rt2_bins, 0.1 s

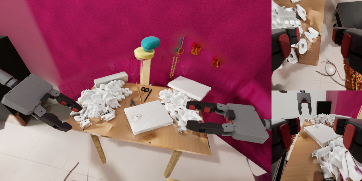R 546 -279 149, 28 95 -12, 96 -29 0, 106. L 575 337 88, -6 -66 -75, -99 14 -4, 106. Base. Camera 133 -2 668, 76 -1 -65, -1 -100 0

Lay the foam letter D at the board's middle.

0 128 128 128 128 128 128 1 127 127 121 128 128 126 0 128 128 128
